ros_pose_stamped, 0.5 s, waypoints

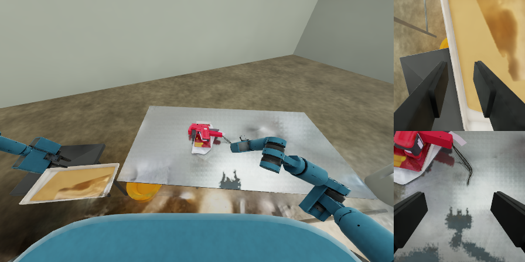R 520 -239 139, 58 10 -81, 17 -99 0, 71. L 437 666 96, 21 -27 -94, -97 6 -24, 28. Base. Head 0 45. Camera 62 -4 709, 71 -1 -70, 0 -100 1
right_pose: {position: {x: 0.5199, y: -0.2389, z: 0.1386}, orientation: {x: -0.947, y: -0.083, z: -0.309, w: 0.025}}
right_gripper: {position: 0.0711}
left_pose: {position: {x: 0.4371, y: 0.6658, z: 0.0963}, orientation: {x: 0.661, y: -0.729, z: 0.174, w: 0.013}}
left_gripper: {position: 0.0276}
base: {forward: 0.0000, left: 0.0000, turn_left: 0.000}
head: {pan: 0.000, tilt: 0.787}

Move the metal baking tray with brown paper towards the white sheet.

right_pose: {position: {x: 0.5199, y: -0.2389, z: 0.1387}, orientation: {x: -0.947, y: -0.083, z: -0.309, w: 0.026}}
right_gripper: {position: 0.0717}
left_pose: {position: {x: 0.4374, y: 0.6656, z: 0.0965}, orientation: {x: 0.661, y: -0.730, z: 0.174, w: 0.013}}
left_gripper: {position: 0.0278}
base: {forward: -0.0218, left: -0.0110, turn_left: 0.041}
